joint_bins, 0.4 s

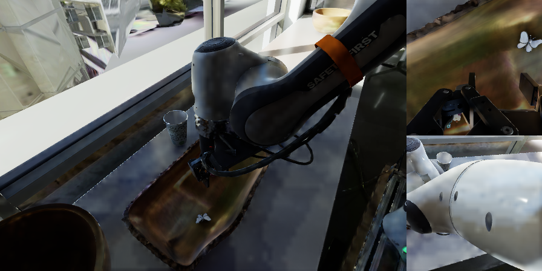R joints 30 7 3 -129 0 137 46, 445 296 107, -2 2 -100, 24 97 1, 57. Camera 203 568 574, 54 -53 -66, -72 -69 -4

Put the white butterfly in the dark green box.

136 136 133 135 125 128 136 166
